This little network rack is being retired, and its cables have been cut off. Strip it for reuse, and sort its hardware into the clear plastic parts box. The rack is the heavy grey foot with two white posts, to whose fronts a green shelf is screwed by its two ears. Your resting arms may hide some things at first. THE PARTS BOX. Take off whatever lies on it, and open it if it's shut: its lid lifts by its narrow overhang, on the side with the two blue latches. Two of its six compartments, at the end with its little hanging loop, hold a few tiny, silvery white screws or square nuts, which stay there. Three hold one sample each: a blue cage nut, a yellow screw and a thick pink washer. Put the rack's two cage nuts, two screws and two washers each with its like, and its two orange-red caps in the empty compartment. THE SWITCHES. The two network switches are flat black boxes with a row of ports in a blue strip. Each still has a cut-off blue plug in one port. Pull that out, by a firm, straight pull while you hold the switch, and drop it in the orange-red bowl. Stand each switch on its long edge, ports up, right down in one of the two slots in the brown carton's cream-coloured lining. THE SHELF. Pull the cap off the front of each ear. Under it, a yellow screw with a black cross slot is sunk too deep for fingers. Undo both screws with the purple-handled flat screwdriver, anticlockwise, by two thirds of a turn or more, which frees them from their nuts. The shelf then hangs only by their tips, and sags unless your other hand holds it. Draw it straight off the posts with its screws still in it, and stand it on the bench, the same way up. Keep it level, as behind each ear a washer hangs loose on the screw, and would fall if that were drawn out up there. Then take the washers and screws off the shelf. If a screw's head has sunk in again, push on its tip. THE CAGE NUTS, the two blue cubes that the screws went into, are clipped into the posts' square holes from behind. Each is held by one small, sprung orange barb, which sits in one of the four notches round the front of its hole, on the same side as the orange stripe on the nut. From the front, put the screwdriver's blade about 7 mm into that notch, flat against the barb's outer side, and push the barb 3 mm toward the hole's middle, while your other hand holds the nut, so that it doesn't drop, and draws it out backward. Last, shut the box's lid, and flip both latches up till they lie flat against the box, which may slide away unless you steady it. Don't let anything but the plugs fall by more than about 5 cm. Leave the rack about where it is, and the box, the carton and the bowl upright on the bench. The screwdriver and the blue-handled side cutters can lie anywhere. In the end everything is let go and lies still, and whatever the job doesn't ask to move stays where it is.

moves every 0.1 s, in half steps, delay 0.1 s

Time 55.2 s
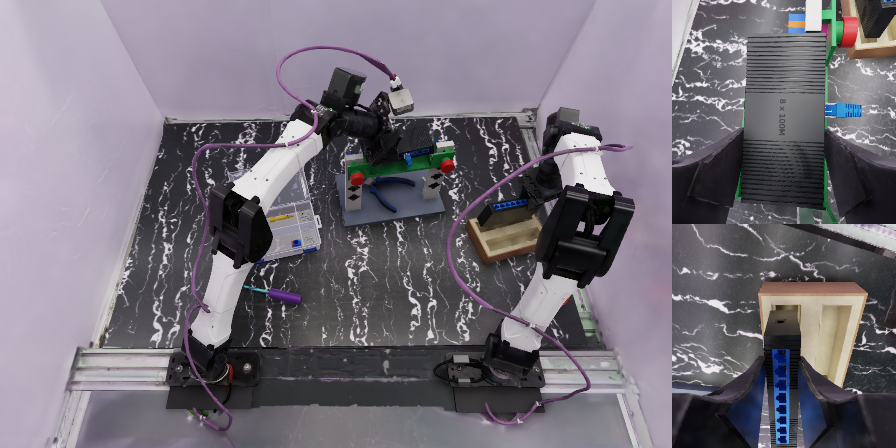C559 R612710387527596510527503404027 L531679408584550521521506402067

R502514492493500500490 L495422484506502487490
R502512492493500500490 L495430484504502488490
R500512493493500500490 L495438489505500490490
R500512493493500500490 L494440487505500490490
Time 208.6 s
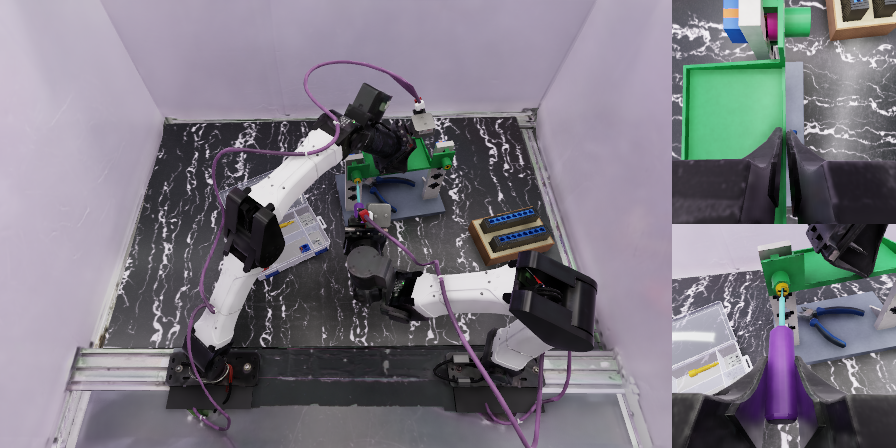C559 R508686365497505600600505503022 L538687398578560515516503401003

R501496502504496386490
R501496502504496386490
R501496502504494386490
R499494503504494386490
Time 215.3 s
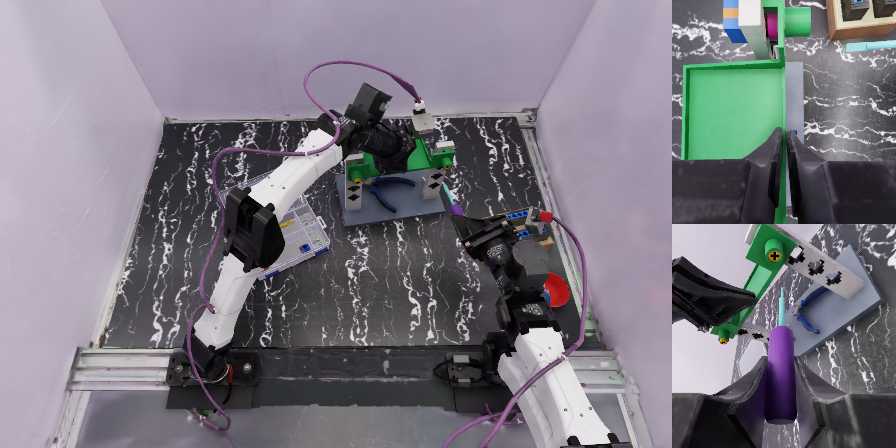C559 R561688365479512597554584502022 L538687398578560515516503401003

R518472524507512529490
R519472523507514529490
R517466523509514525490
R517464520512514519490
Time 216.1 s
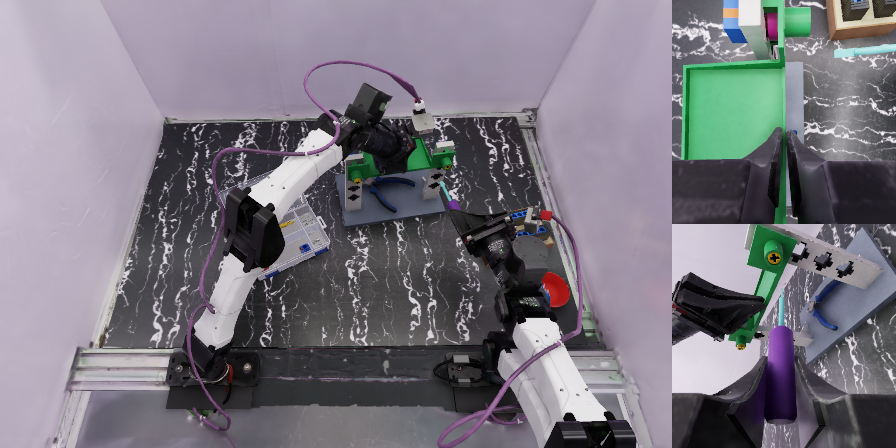C559 R560688368476511596539592499022 L538687398578560515516503401003

R523474509509514504490
R521476510509514504490
R517480508508512502490
R513488506506508501490
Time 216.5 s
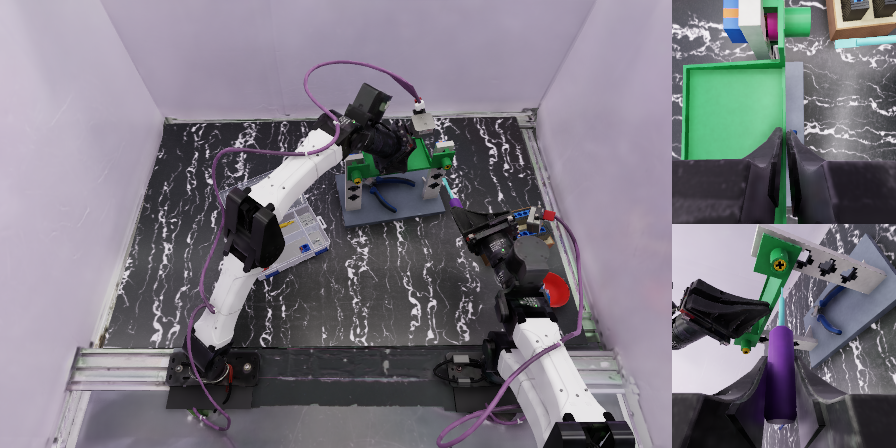C559 R561686368478508597538593501022 L538687398578560515516503401003

R508494505503506501490
hold
hold
R497504499
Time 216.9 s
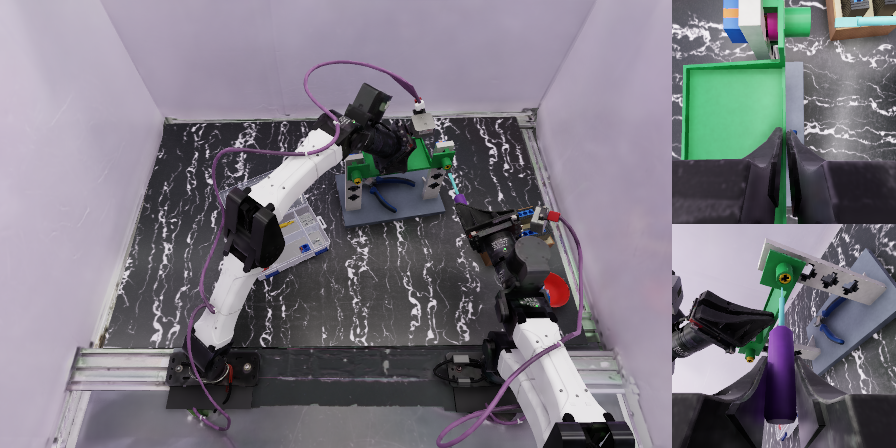C559 R563684369482506598537593501022 L538687398578560515516503401003

R496504498
R496504498
R496504498
R496504498
R497504499
R499504498
R499504498
R499504506496498493490
R500506512495498489490
R502506518491498486490
R499498522493498485490
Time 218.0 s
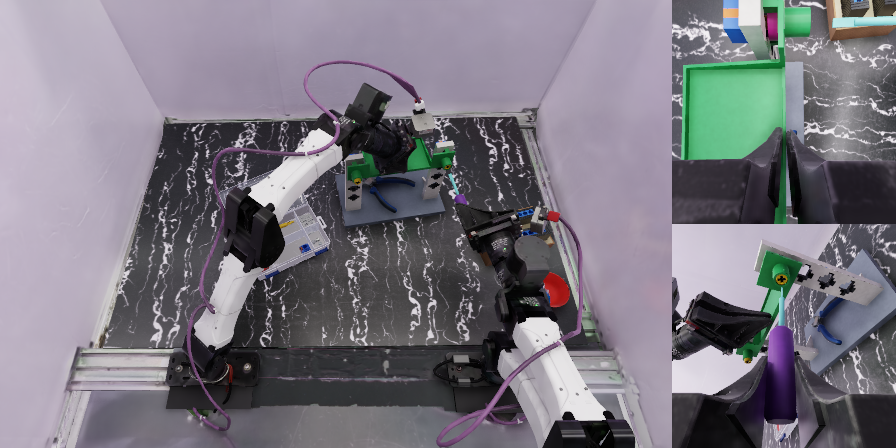C559 R563686370482508598538592499022 L538687398578560515516503401003

R497482521497498488490
R497476521501498490490
R499480517502498492490
R496482517500498493490
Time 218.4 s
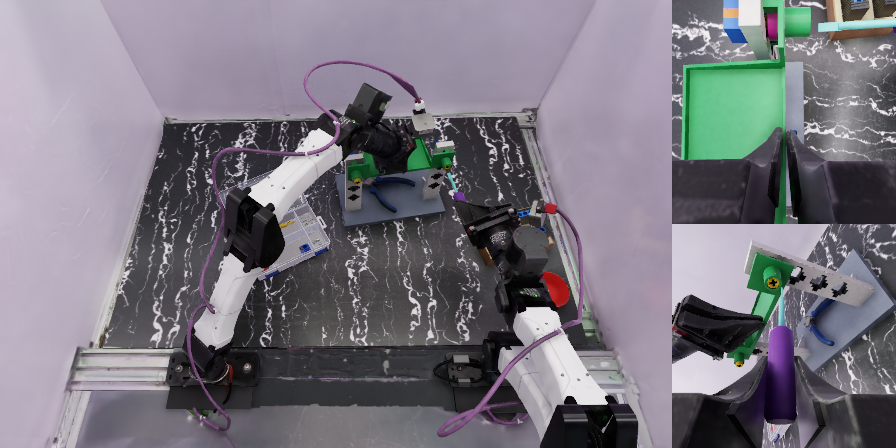C559 R563686372482513598541591496022 L538687398578560515516503401003

R497482518501498494490
R498476515504498495490
R498476511504498495490
R497476507506498494490
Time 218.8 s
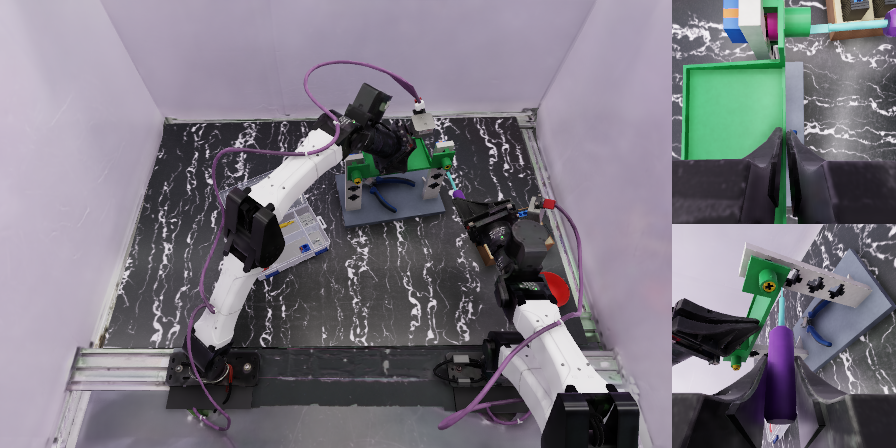C559 R563687374483516597542591493022 L538687398578560515516503401003

R497474507507498496490
R499474506507498496490
R499476506507498496490
R498480504505498497490
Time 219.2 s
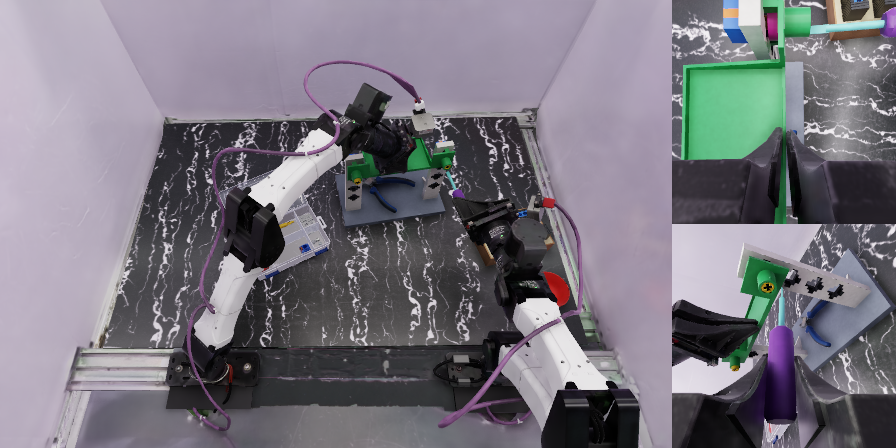C559 R563686375483516597542590493022 L538687398578560515516503401003

R497490502
R497490502
R497490502
R497490502
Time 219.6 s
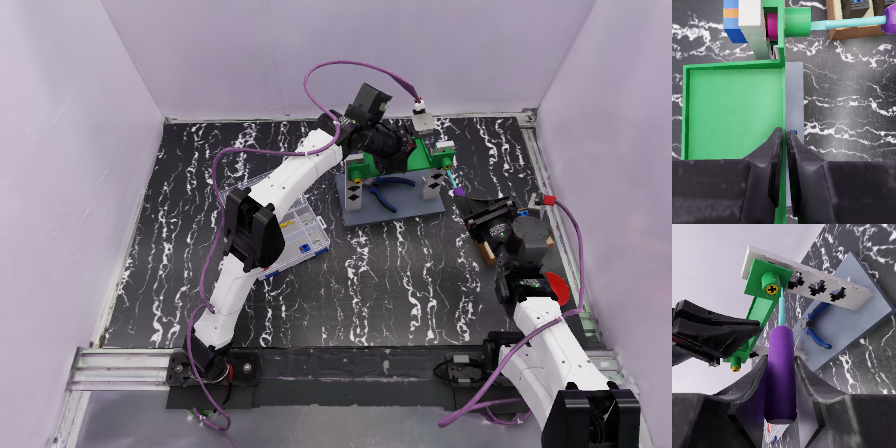C559 R563686375483516597544590493022 L538687398578560515516503401003

R498490501
R498490501
R497490499
R497492499
R498492501
R498492501
R497492499
R498492497
R498492494504500500490
R496494490
R497494488507500500490
R496494490507498500490
R496494493507498500490
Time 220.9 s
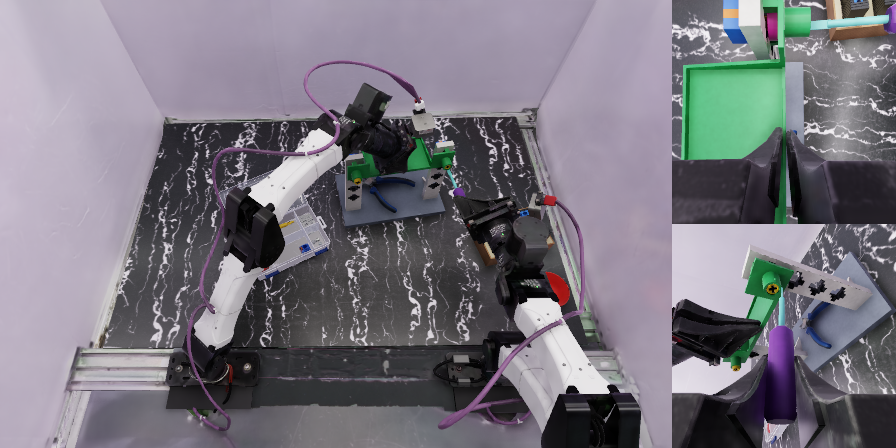C559 R563684374482514597544590495022 L538687398578560515516503401003

R499512498
R501528502490502499490
R501534502488502500490
R501534502486502500490
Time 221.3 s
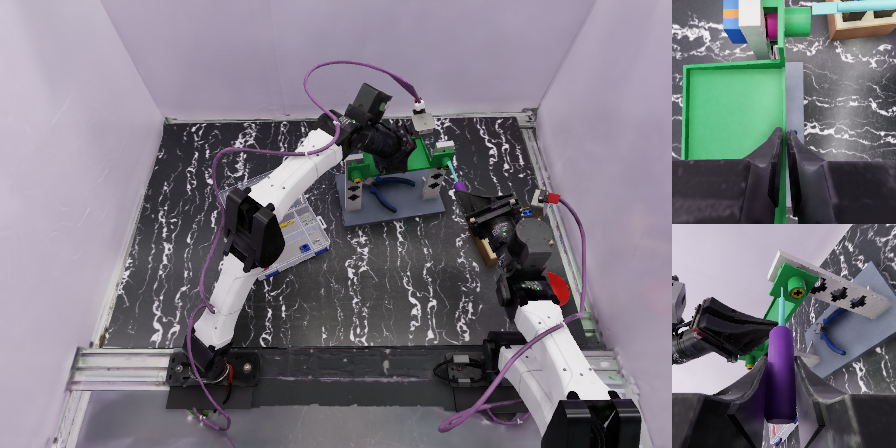C559 R562679374481507598544590502022 L538687398578560515516503401003

R503532501488502500490
R503534501487502499490
R503536498486502500490
R503536498486502500490
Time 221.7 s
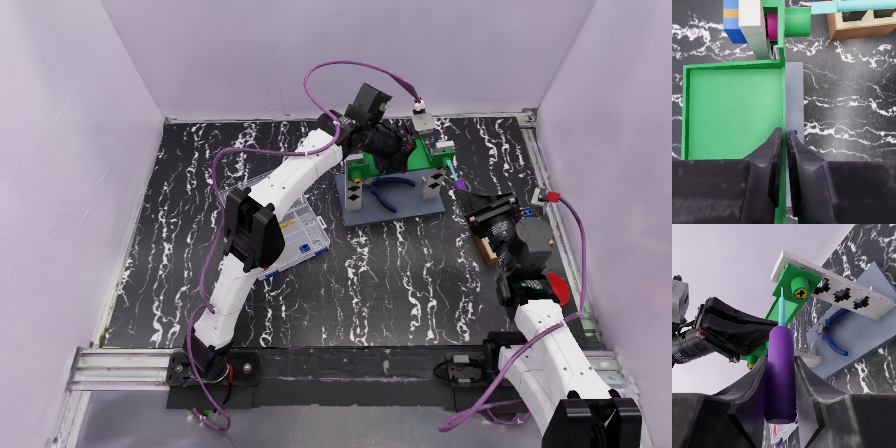C559 R562679375480507598544590503022 L538687398578560515516503401003

R503536498487502499490
R503532498488502500490
R503528498490502499490
R503522498493502500490
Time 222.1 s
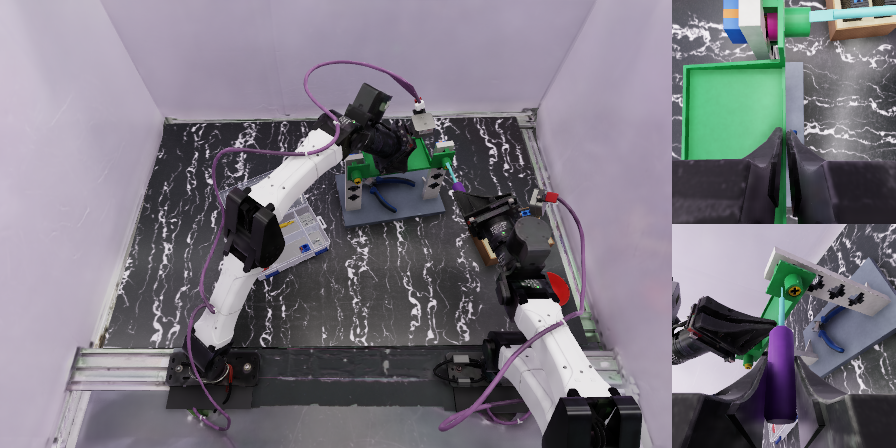C559 R562681375480510598544590500022 L538687398578560515516503401003

R503518498
R503518498
R502518499
R501518497
R501516497
R501514497
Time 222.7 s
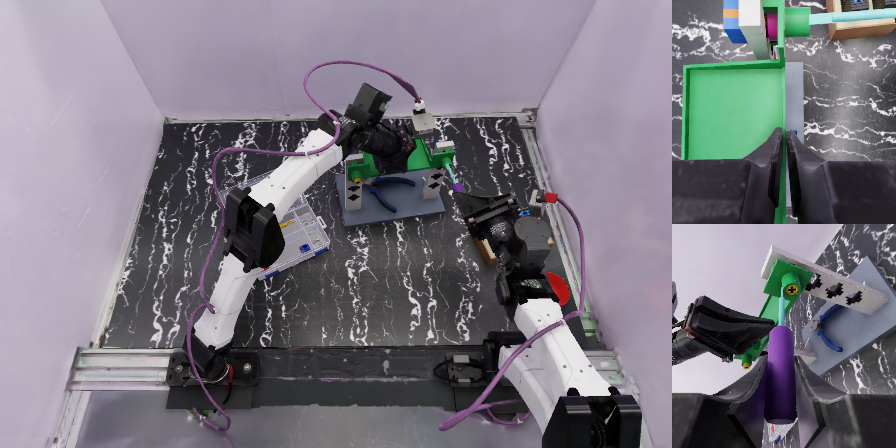C559 R562681375480510598544590500022 L538687398578560515516503401003

R502514499
R502514499
R502514499
R502512499
R502512499
R502512499
R502512499
R502512499
R502512499
R502512499
R502512499
R500512500
R500510500
R500508500
R500508500
R500508500
R500508500
R500508500
R500508500
R500508500
R500508500
R500506500
R500508500
R501508502
R501510502
R501510502496502500490
R502512503
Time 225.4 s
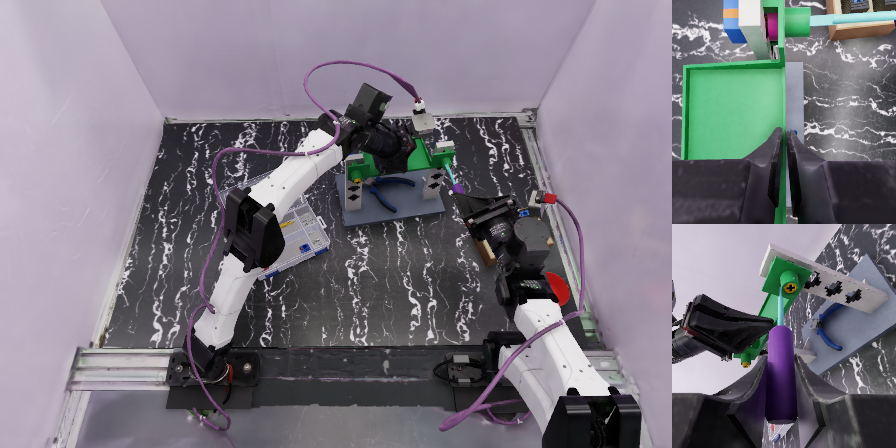C559 R561682374480510597543590500022 L538687398578560515516503401003

R504512502
R504512502494502499490
R505514504494504499490
R505516504493504497490
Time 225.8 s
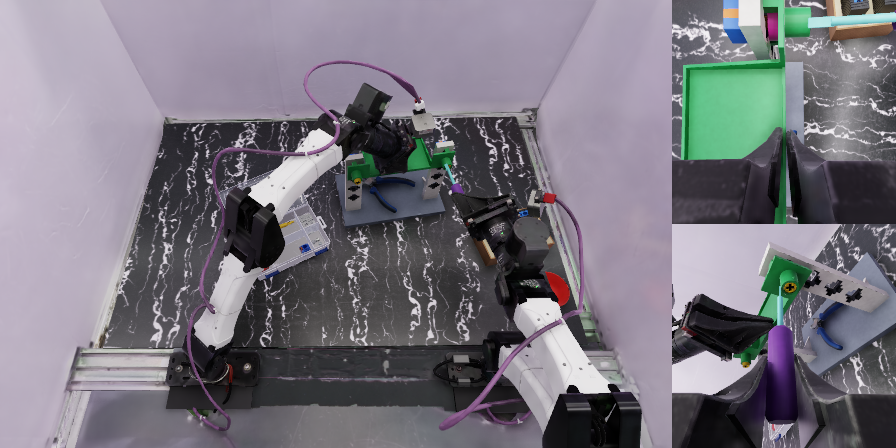C559 R561682375479510597543590499022 L538687398578560515516503401003

R505518504492504498490
R507518503492504498490
R507518503492504498490
R507518503492504498490
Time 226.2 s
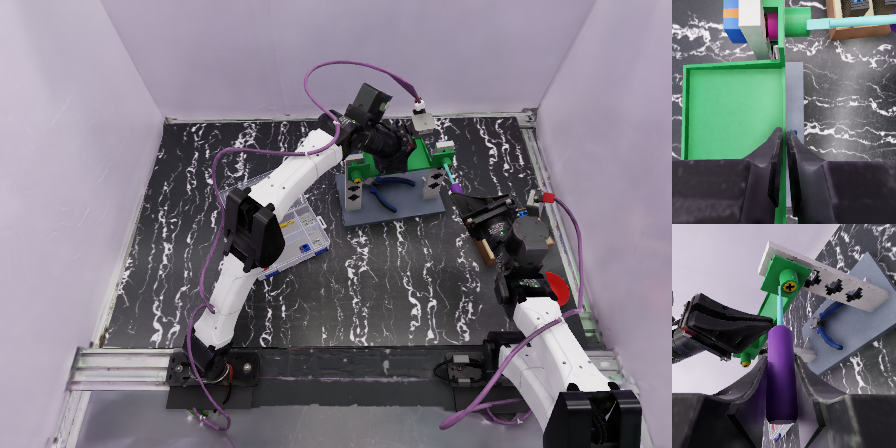C559 R561682375479511597543590500022 L538688398578560515516503401003

R507518503492504498490
R508518502492504498490
R508516502492504498490
R508516502492504498490
R506516501492504498490
R506516501493504497490
R506516501494504499490
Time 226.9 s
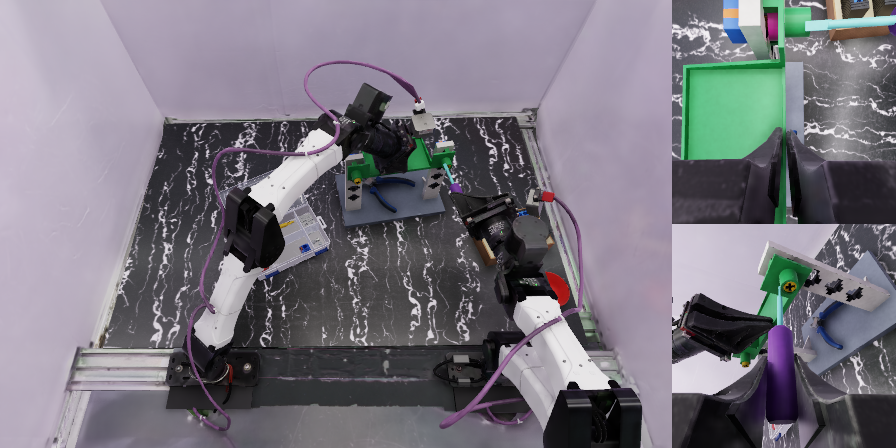C559 R561682375479511597543590499022 L538688398578560515516503401003

R508516502494504499490
R508516502494504499490
R507516500494504499490
R504516500494504499490
R506516498494504499490
R506512498496504498490
R510506496499504498490
R506502494
R507498493502504499490
R507500489
R507502489
R508502486
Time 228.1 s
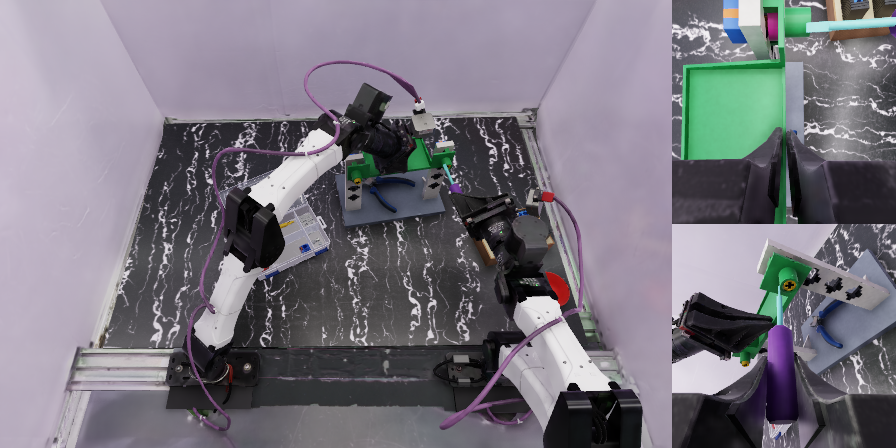C559 R560683375478512597543590499022 L538688398578560515516503401003

R509502487504504500490
R510504486506504498490
R505464492521502499490
R495380515550496501490
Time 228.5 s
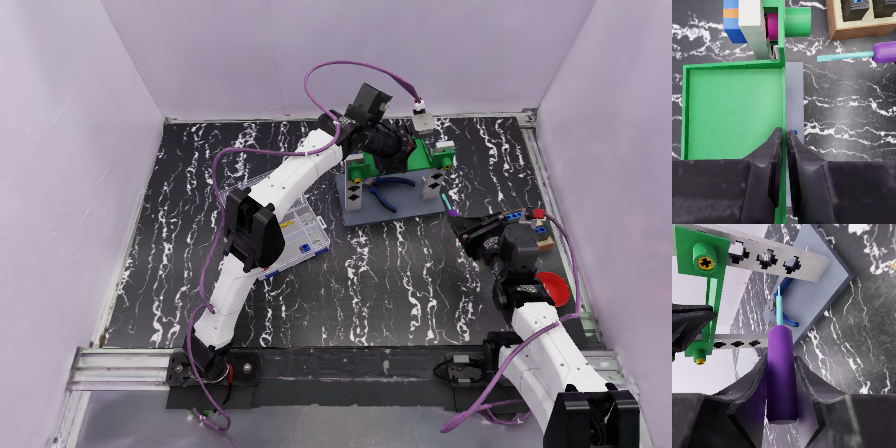C559 R563702369483536592544586474022 L538688398578560515516503401003

R489338528566494503490
R487332532569492504490
R485332533569490504490
R483332532569490504490
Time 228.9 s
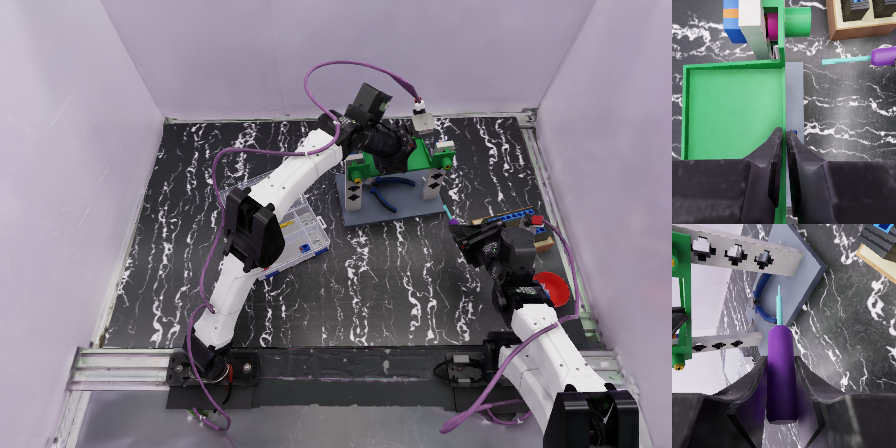C559 R564706368486540590545584470022 L538688398578560515516503401003

R485336533569490504490
R487348532563492503490
R489368531556492502490
R492396524546496502490
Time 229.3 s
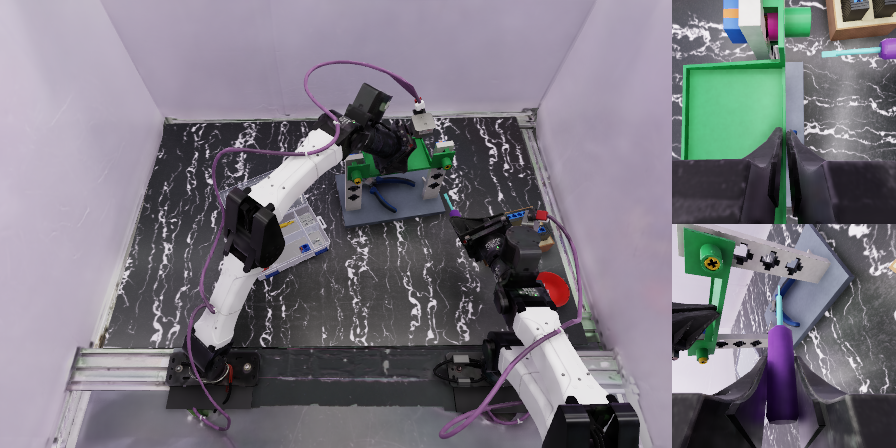C559 R563697369483530594544587480022 L538688398578560515516503401003

R496416519539498501490
R499432517533500500490
R500440514529500501490
R500448512524500501490
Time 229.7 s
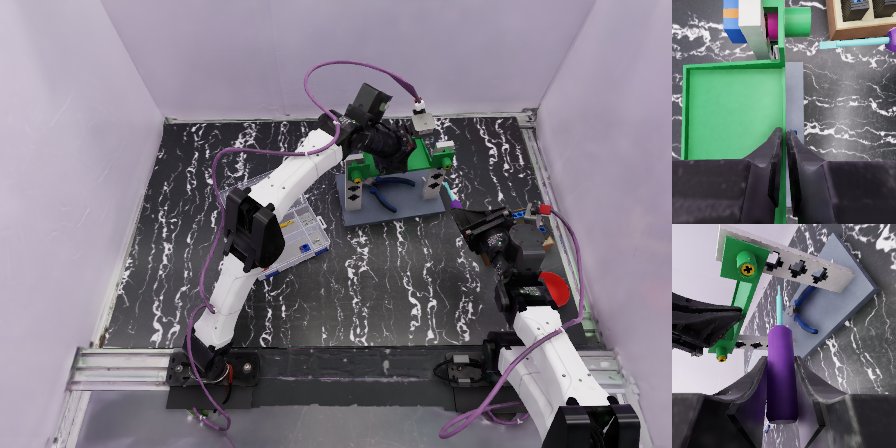C559 R562691371482522596544589488022 L538688398578560515516503401003

R499456510522500501490
R500466507517500501490
R502476506513500501490
R501484502507500500490
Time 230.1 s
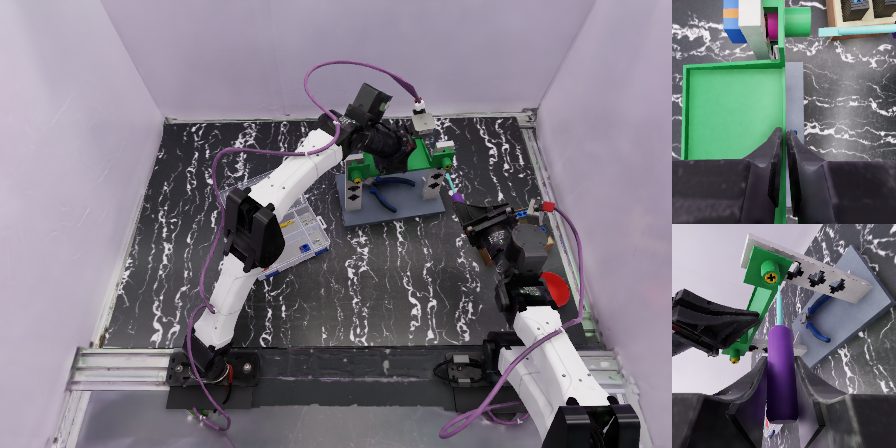C559 R562686372481514597544590496022 L538688398578560515516503401003

R501494502
hold
R500506500
R500504500
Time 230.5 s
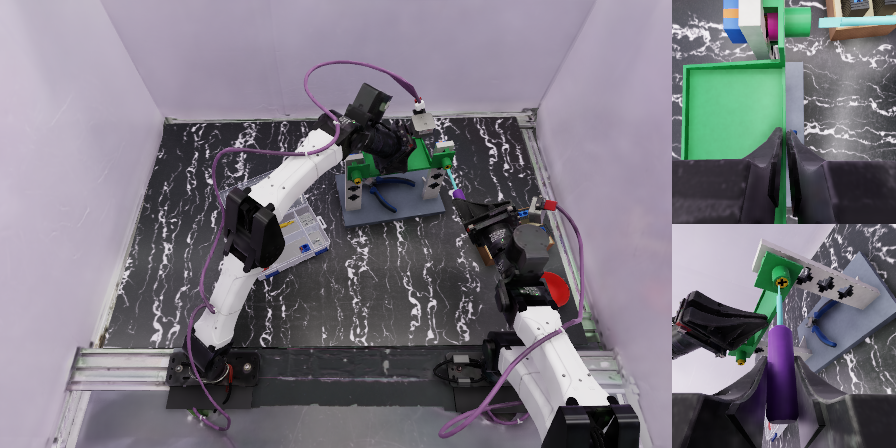C559 R562684372481511598544590499022 L538688398578560515516503401003

R499504498
R500504500
R500504500
R500504500
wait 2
R501504502
R502504503
R503504505
R503502505497502499490
R502500506
R502496506
R502496506
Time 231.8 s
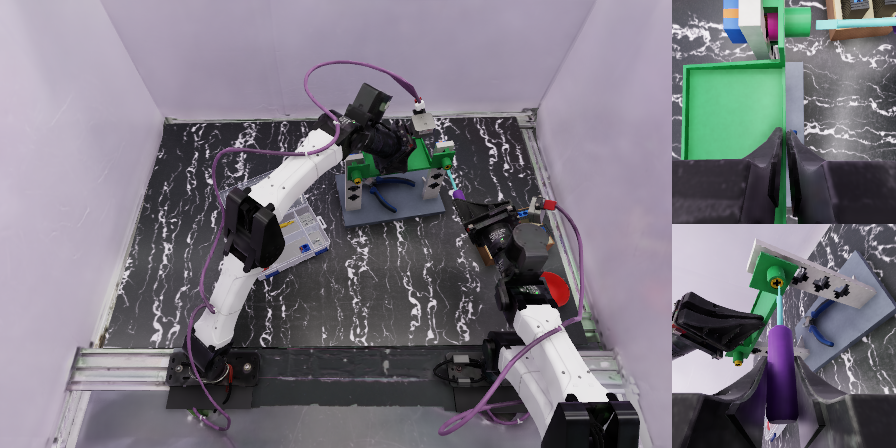C559 R562685373481512597544590497022 L538688398578560515516503401003

R502496506
R502492503
R502490503
R502488503
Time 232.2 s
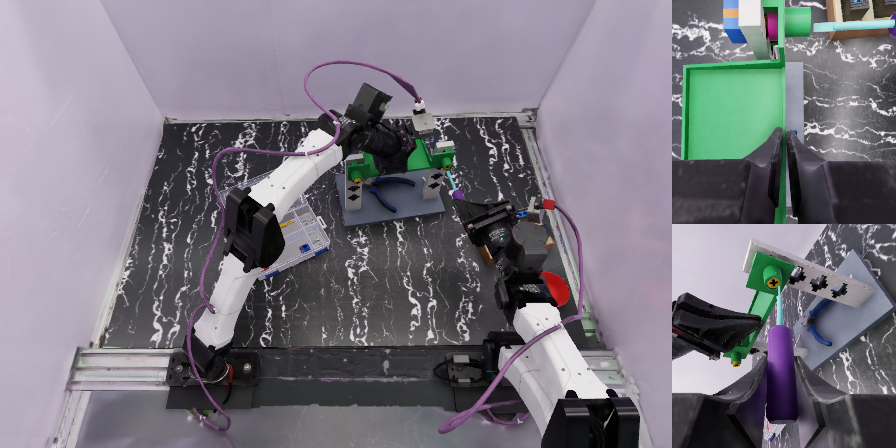C559 R562686373482514597544590496022 L538688398578560515516503401003

R502492503
R502492503
R501494502
R501496502
R501496502
R500496500
hold
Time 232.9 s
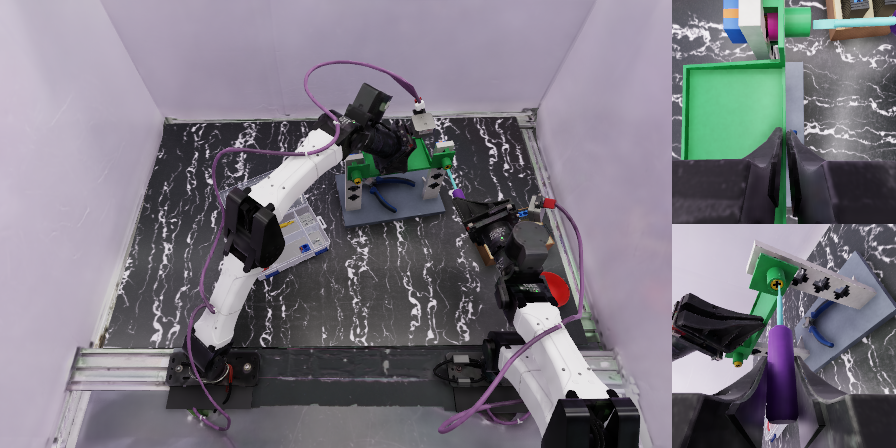C559 R562685373481513597544590497022 L538688398578560515516503401003

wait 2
R499498503
R499496503
R500494504
R500494504
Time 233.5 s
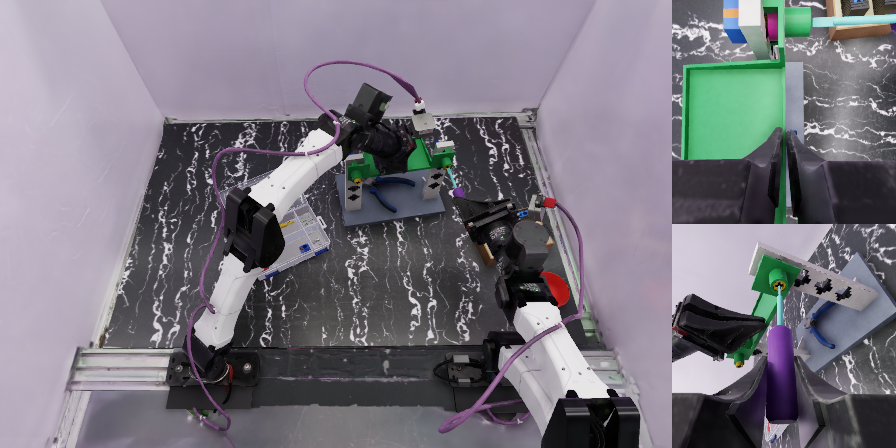C559 R562684374481512598544590497022 L538687398578560515516503401003

hold
hold
hold
hold
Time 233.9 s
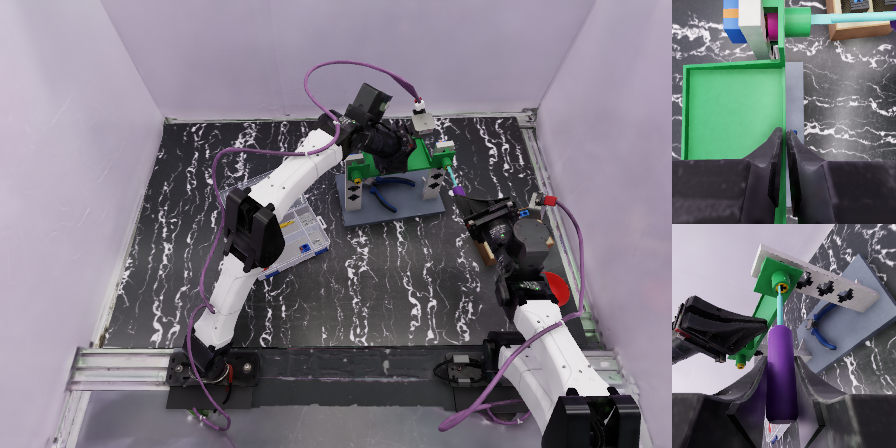C559 R562684374481512598544590497022 L538687398578560515516503401003

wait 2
R500502500
R501504502498500501490
R501506502
R501506502496500500490
R501504502
R501502502
R501506502
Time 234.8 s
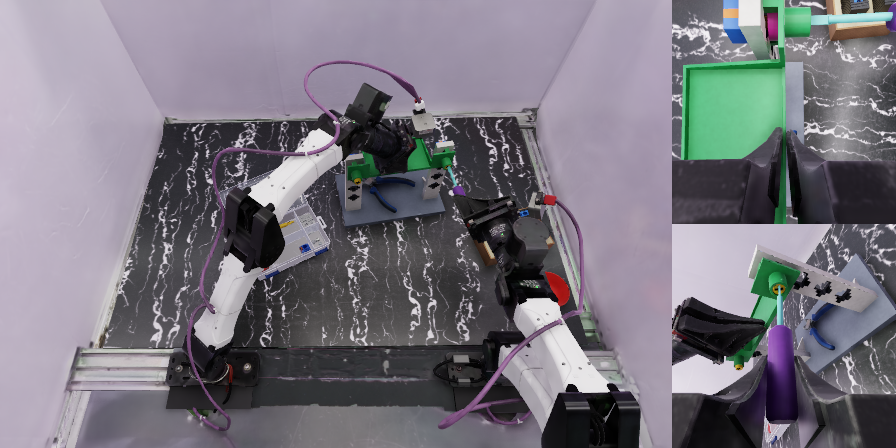C559 R562684375482513597544590496022 L538687398578560515516503401003

R501508502
R499506503
R499504503
hold
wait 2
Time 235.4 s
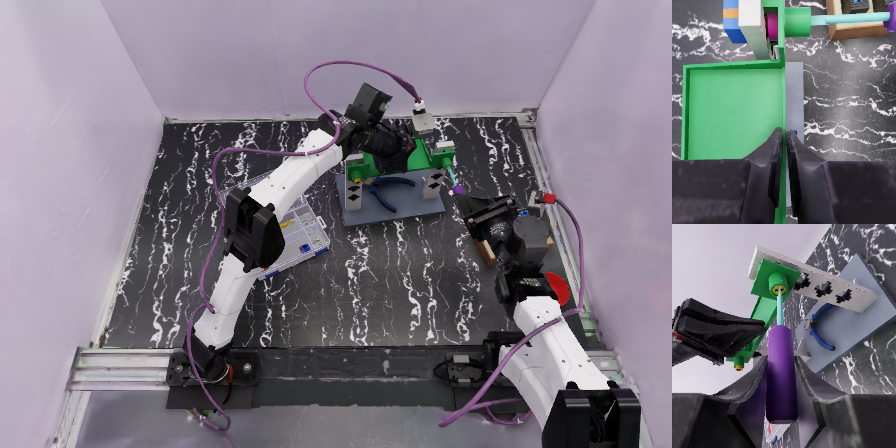C559 R562684375481514597544590496022 L538687398578560515516503401003

R499506498
R499506498
R499506498
R499506498
R499506498
R499506498
R500506500
R500506500
R499506498
hold
R498504501
R498504504496500500490
R498504504500498474490
R499500503507496448490
R502500503510494423490
